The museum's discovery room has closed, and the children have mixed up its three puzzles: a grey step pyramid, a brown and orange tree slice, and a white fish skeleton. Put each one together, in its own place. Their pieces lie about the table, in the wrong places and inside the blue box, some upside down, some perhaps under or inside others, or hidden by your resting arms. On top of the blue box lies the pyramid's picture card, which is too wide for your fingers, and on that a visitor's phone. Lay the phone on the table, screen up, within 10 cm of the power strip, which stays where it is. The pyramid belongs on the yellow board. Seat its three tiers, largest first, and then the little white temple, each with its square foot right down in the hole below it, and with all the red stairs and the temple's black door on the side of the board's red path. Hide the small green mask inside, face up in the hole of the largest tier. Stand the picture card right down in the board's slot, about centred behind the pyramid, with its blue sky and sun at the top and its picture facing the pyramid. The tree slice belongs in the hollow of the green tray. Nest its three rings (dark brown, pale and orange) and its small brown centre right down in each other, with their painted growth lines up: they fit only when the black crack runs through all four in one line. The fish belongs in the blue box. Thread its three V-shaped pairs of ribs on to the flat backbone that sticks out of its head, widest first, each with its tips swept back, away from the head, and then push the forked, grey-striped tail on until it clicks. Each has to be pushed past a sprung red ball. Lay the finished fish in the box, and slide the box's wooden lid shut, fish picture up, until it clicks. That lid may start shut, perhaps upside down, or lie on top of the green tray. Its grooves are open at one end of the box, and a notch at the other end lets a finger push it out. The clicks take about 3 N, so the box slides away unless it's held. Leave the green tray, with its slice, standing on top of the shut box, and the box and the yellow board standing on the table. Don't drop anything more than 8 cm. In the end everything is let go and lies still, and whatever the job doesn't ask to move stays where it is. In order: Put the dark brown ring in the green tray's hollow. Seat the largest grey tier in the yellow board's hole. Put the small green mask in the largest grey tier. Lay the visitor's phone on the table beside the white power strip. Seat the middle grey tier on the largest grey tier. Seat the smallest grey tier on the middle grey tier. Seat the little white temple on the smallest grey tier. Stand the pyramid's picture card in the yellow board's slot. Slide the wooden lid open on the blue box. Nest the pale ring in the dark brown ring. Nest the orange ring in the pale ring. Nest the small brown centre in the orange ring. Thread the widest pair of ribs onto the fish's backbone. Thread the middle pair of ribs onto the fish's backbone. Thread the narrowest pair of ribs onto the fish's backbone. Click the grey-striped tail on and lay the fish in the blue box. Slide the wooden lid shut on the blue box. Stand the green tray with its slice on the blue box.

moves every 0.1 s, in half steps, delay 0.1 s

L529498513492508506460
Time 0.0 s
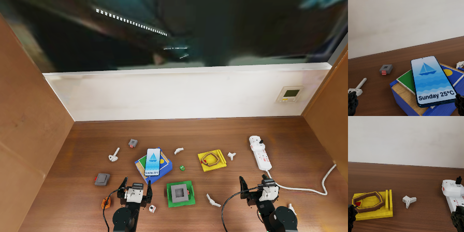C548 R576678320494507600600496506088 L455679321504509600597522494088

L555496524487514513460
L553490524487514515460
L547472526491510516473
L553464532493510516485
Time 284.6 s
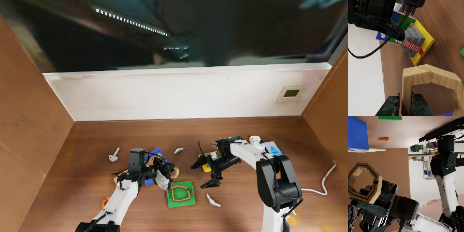C548 R518685323411531466534494406087 L495682335582544537476585453008

L543502442517530469493
L544512444511530471493
L528516457497520480493
L524520461493518482493
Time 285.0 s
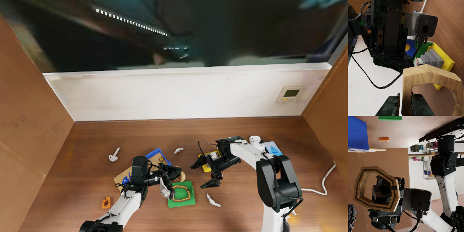C548 R518685323411531466534494406087 L503680327593521529485596477008

L523514467501516484493
L525516467499518484493
L515520475492512490493
L511520479490510492493
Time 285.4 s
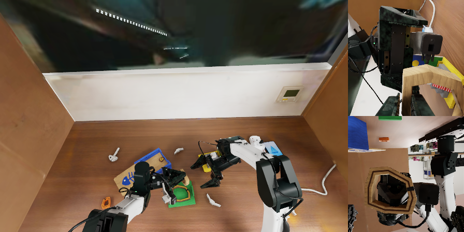C548 R518685323411531466534494406087 L507679322597510521492599487007

L511516483494508492493
L513516483496508492493
L513518483492508492493
L509518486492506494493
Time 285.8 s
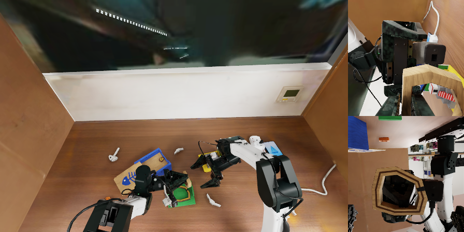C548 R518685323411531466534494406087 L509679320599504516497600494007

L508522494488502497493
L506524500490498496493
L502520504488496499493
L500520504486496501493
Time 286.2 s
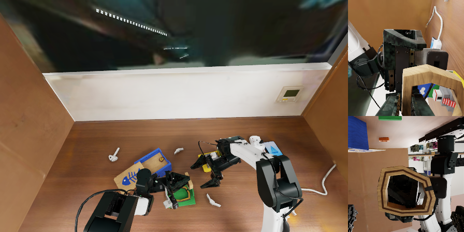C548 R518685323411531466534494406087 L511680318599501513500600496007

L498514504488496501493
L498514504490496500493
L498514506490496500493
L498512506494496500493
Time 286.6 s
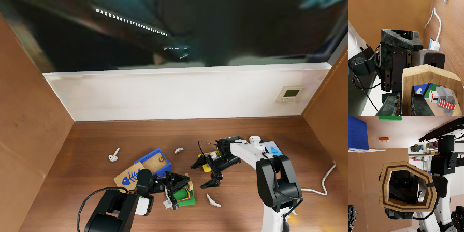C548 R518685323411531466534494406087 L511681318599501513500600492007

L500506504
L500502504
hold
hold
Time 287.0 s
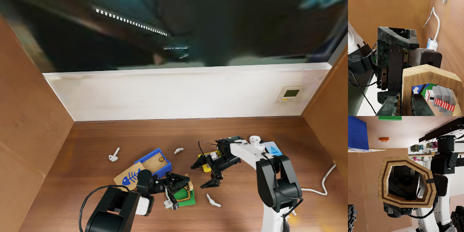C548 R518685323411531466534494406087 L511682318599501514500599490007

hold
hold
hold
R494502496
R488502495500502500500
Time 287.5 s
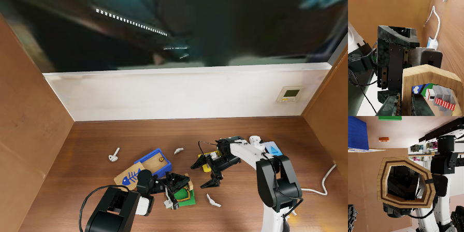C548 R518685323411531466534495406087 L511682318599501515500600490007

R484502491
R483500489492504498500
R488500491488504499500
R490500490488504499500
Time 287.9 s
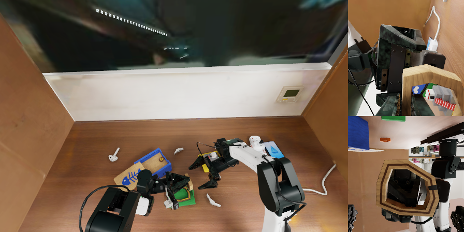C548 R515686322411532467534498406087 L511682318599501515500600490007

R490500492490504500500
R492498492492504500500
R494496494492504500500
R498496496492502500500
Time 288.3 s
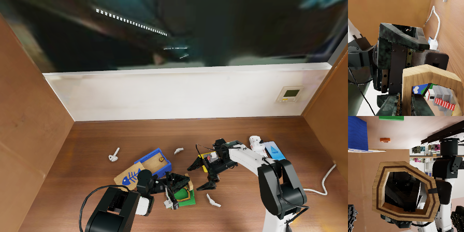C548 R514686321411531468533497406087 L511682318599501515500600490007

R498498498492502500500
R498500500494502500500
hold
hold
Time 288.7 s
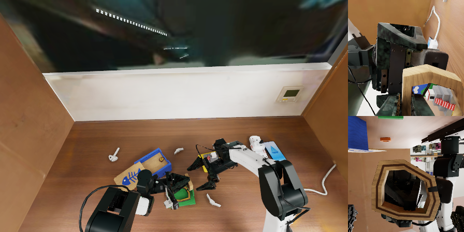C548 R514686321410531468532495405087 L511682318599501515500600490007

hold
hold
hold
R494504496
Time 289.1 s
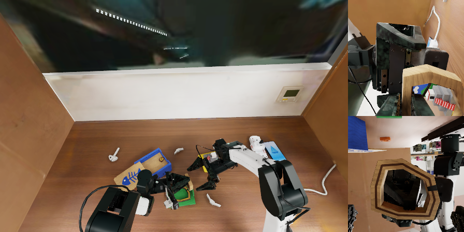C548 R514686321410530468531494405087 L511682318599501515500600490007

R488506495
R486504493
R486498493
R488498495
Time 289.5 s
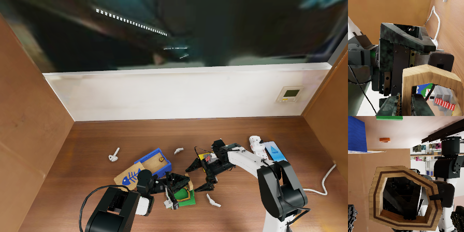C548 R512687320410530468532495405087 L511682318599501515500600490007

R490498494
R494498496
R496498496
R498496498
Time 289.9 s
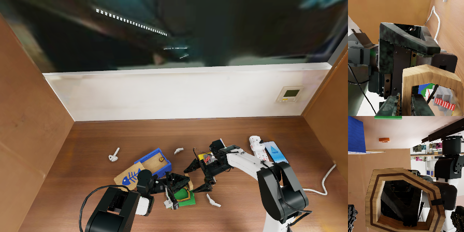C548 R510688320410530468532494405087 L511682318599501515500600490007

R500496498
hold
hold
hold
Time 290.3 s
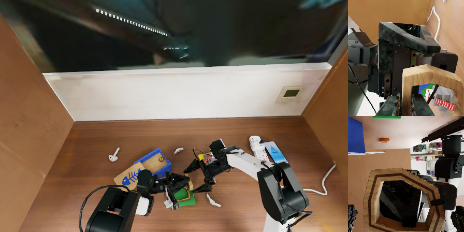C548 R510688319410530468531493405087 L511682318599501515500600490007

hold
hold
hold
hold
R500500502500500500471
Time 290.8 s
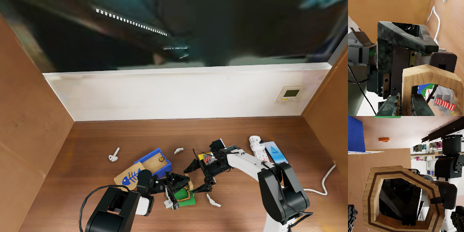C548 R510687319410530468531493405087 L511682318599501515500600490007

R500500502500500500471
R500500502500500500486
R500500502500498500490
R500500502500500500490
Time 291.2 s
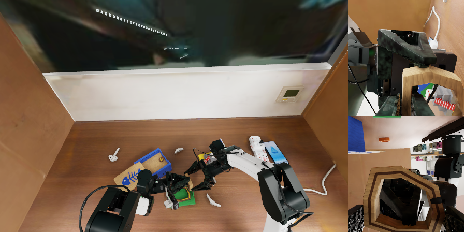C548 R510687319410530468531493405069 L511682318599501515500600490007

R498500504502500500490
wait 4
L498500500500500500527
L498500500500500500527
L500500500500500500518
hold
hold
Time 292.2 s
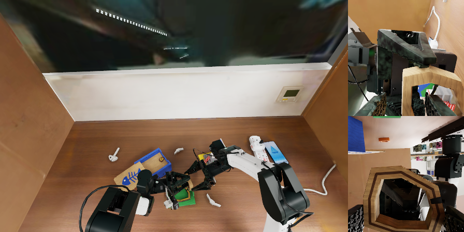C548 R510687319410530468531493405069 L511682318599501514500600490033

hold
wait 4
L494494504504496500500
L488490509508494502500
L472490503508496502500
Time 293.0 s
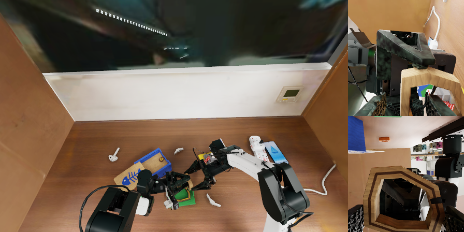C548 R510687319410530468531494405069 L511682318599501514500600490033

L456488498508496500500
L446490492508498500500
L445498482
R500512506500498498490 L453480484492492494539
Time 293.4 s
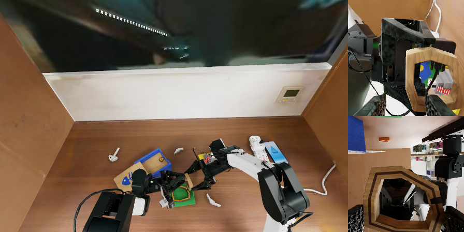C548 R510687319410531468531494405069 L504681320598501519500600493033

R499522512502498494490 L459464486481480489539
R496528508516488489490 L459464488467472485518
R496530500525480485490 L452474494457466484500
R494528496537472484490 L444486501453462482500
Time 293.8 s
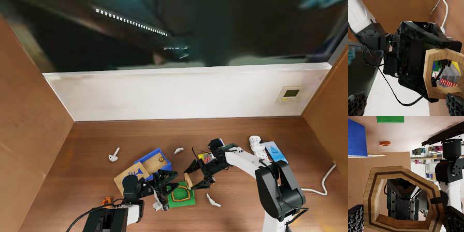C548 R509688321412534466534494406069 L498676318596499528505599488072

R496532498545468484490 L442492501455460480500
R498536498547468482490 L440498501457458480500
R500538498545468480490 L440504499457458480500
R500538496543468480490 L438506499461458480500
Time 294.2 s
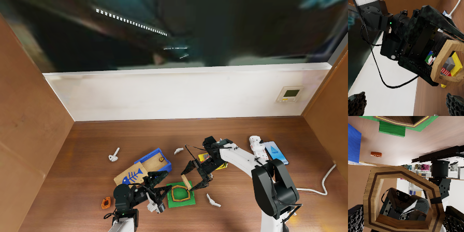C548 R507690320420547462546507411069 L490675317590499544515595471072

R500540498543466478490 L438506499465460482500
R500524502545468482490 L438496503469460483500
R498510508549472486490 L438482505477462485500
R498510508549472484490 L438484503479462487500
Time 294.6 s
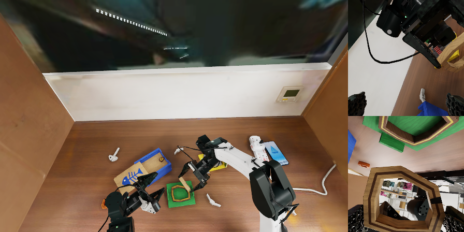C548 R506694319433563462562521425069 L479676316577503564533584457072

R500512506551470482490 L438486501477462487500
R498508508553468482490 L438488501482462491500
R500506510555468481490 L440484501486464497500
R506514504551468480490 L440488499484464497500
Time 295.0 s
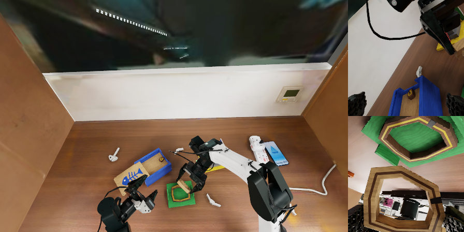C548 R504698318445576466576528441069 L470678316563510577549572451072

R514522497549466478490 L440488497484464497500
R516522497547468476490 L440492499484464497500
R516522499547468476490 L440498499480466497500
R516522499545470476490 L440500499478466497500
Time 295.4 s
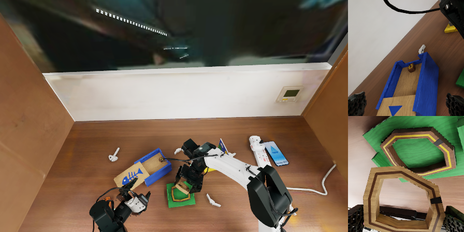C548 R503701318458588476587531461069 L460681315547520586564559451072

R516522501545470476490 L438500499478464497500
R518520501545470474490 L438502497478464495500
R518518503547470474490 L436504497476462491500
R518518505547470476490 L436504497474462491500
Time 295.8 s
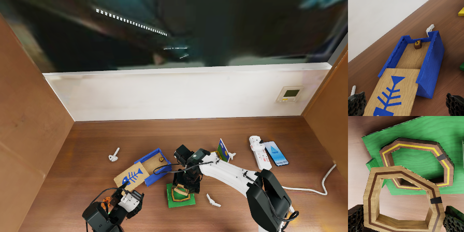C548 R501704317470595489594528482069 L452684314533532589577546455072

R518516507547470476490 L438504495474462491500
R520516507547472474490 L436506495474460491500
R520516507547472474490 L436508495472458491500
R522514507547472474490 L436510493471458489500
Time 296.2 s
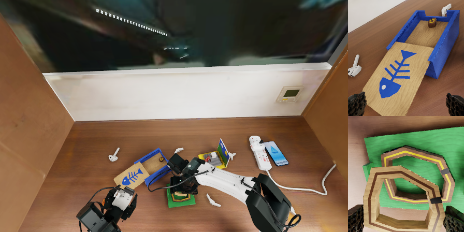C548 R500708316479598505598521503069 L443688313519545587586535464072

R522512509547472474490 L434510491471456487500
R525512511547472472490 L438510493471458487500
R525510513547472472490 L444510495471462489500
R524518509533482480490 L440508497472460491500
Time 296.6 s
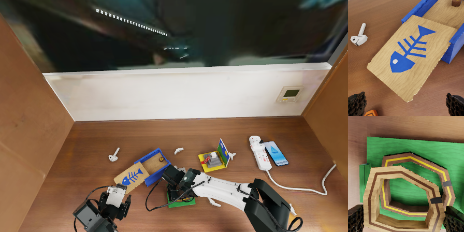C548 R499711316487596523597508522069 L435692312506558581594523476072

R522522505518494491490 L434506499474458493500
R522514505510500494490 L434506499474458491500
R522508503506502496490 L434506499474458491500
R520504505506502496490 L436508499474458491500
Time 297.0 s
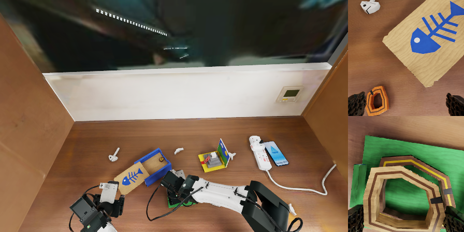C548 R499714316488595530596503528069 L426696311496571570599514492072

R520504503506502494490 L436510499476458493500
R520502503506502496490 L440512495474456491500
R520502503506502496490 L444514491472456491500
R516500503504500496490 L444514493472456491500
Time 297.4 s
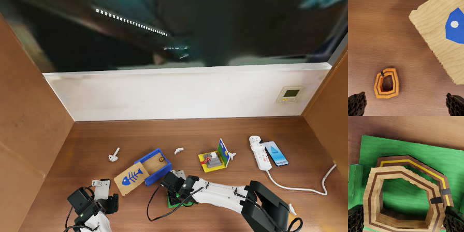C548 R500715316489595530596502527069 L418702309490583555599506509072

R508494506 L444516493470458491500
R504492506 L444516501474458493500
R502494502 L448514504478462497500
L458508506484468501500
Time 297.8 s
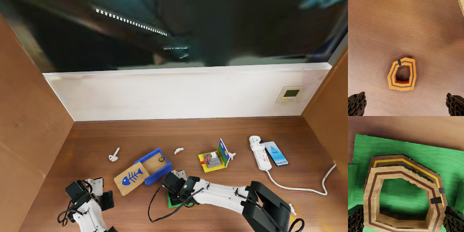C548 R501714316490594532596501527069 L411707308487592537596502527072

L472506505492478502500
L484504505498486502500
L494504504502492500500
L500508504
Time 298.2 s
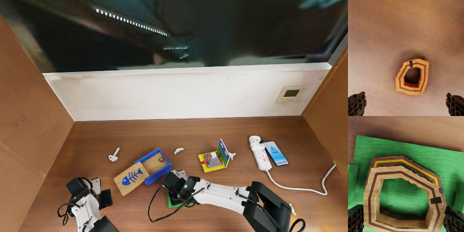C548 R501714317490594532596500528069 L408710308486594531593503536072

L506512500500498498500
L512518495
L516524493498500494500
L514520493498500494500
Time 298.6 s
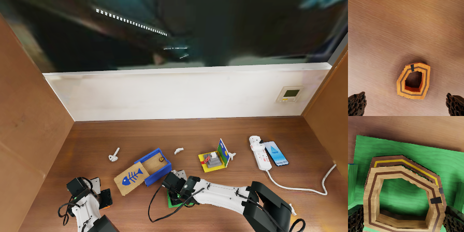C548 R501714317490594532596500528069 L408711309485594531593503537072

L512516495498498494500
L510510496
L508508498
L508508498
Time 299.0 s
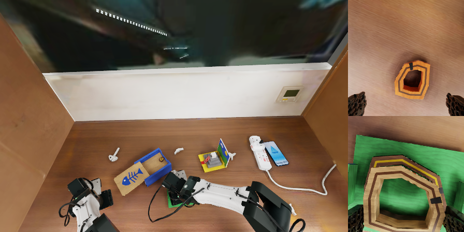C548 R501714317490594532596500528069 L408712308486594531593502537072

L508508498
L508506498
L506504500
L504500502
hold
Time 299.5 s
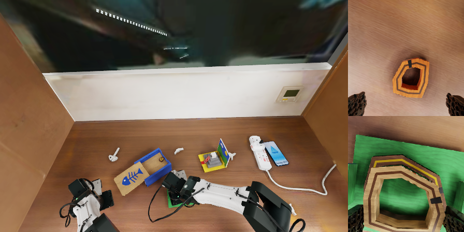C548 R501714316490594532596500528069 L409713308486594530592501538072

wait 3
R500506500
R500514500
R498516502
R496516502
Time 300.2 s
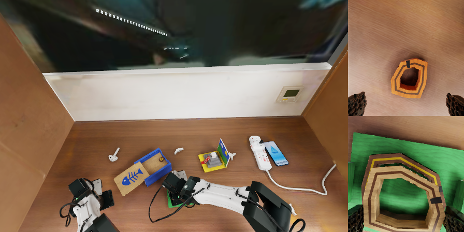C548 R502715316491594532596500528069 L409713308487594530592501538072

R494516502
R496516500
R498516500
R498516500
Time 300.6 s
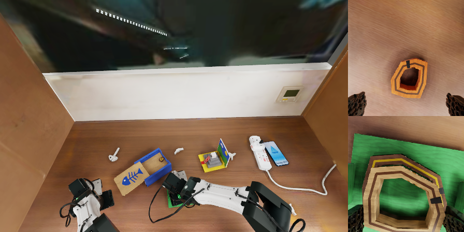C548 R501715316490594532596501528069 L409713308487594530592501538072

R498514500
R496514502
R496514502
R498514500
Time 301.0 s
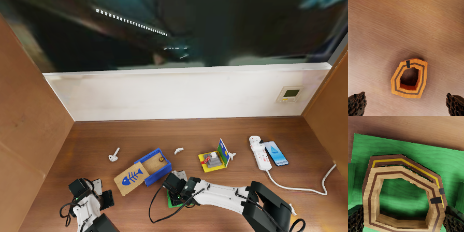C548 R501715316490594533596501528069 L409713308487594530592501538072

R500510500
R498504500
hold
hold
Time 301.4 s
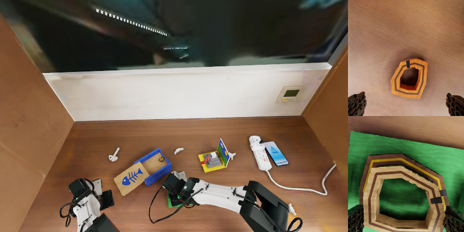C548 R501717316491594532596500528069 L409713308487594530592501538072

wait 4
R498496502
R498500502
R498504502
R500506500500500498490
R502508500
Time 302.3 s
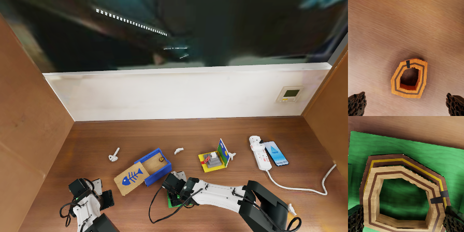C548 R501717316490594532596500528069 L409713308487594530592501538072

R502506500
hold
hold
hold
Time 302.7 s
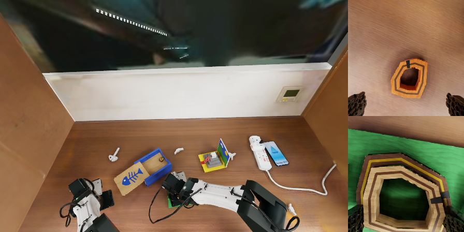C548 R501718316491595531596500528069 L409713308487594530592501538072

R502500500500502498514
R502500500500502498514
R502498502500502500510
R502496502
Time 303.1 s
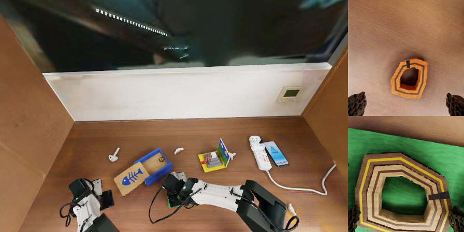C548 R501719316491595531596500528082 L409713308487594530592501538072

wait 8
R498496502
R498496502
R498496502
R498496502
R498496502
hold
hold
hold
hold
hold
hold
hold
